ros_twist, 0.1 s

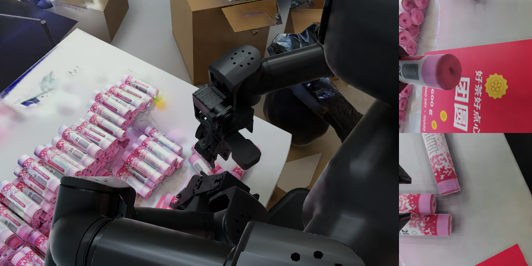R 325 -64 53, -8 2 -100, 20 98 0, 31. L 308 95 84, 54 13 -83, -26 96 -2, 17. Camera 45 333 954, 34 -40 -85, -76 -65 0

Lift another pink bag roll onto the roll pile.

right_twist: {linear: {x: -0.004, y: -0.008, z: -0.059}, angular: {x: -0.03, y: 0.00, z: 0.01}}
right_gripper: {position: 0.030}
left_twist: {linear: {x: 0.000, y: 0.000, z: 0.000}, angular: {x: 0.00, y: 0.00, z: 0.00}}
left_gripper: {position: 0.000}
